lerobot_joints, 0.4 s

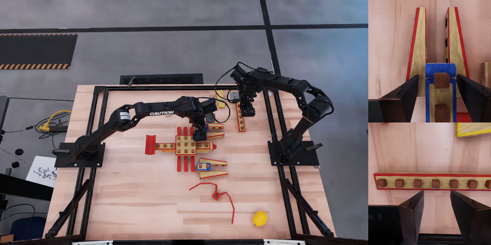R joints -51 97 64 -57 0 -51, 225 -281 72, -1 0 -100, 100 1 -1, 32. L joints 14 142 124 -53 6 13, 119 -82 49, 0 -35 -94, -100 0 0, 49. Camera -301 15 1024, 42 0 -91, -1 -100 0
{"right_j1.pos": -50.9, "right_j2.pos": 97.2, "right_j3.pos": 64.4, "right_j4.pos": -57.3, "right_j5.pos": -0.5, "right_j6.pos": -51.5, "right_grip.pos": 41, "left_j1.pos": 14.1, "left_j2.pos": 141.8, "left_j3.pos": 124.1, "left_j4.pos": -52.8, "left_j5.pos": 5.7, "left_j6.pos": 12.8, "left_grip.pos": 61}

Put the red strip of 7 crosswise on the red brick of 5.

{"right_j1.pos": -50.9, "right_j2.pos": 97.2, "right_j3.pos": 64.4, "right_j4.pos": -57.3, "right_j5.pos": -0.5, "right_j6.pos": -51.5, "right_grip.pos": 39, "left_j1.pos": 15.3, "left_j2.pos": 136.9, "left_j3.pos": 124.3, "left_j4.pos": -58.0, "left_j5.pos": 5.7, "left_j6.pos": 13.7, "left_grip.pos": 62}
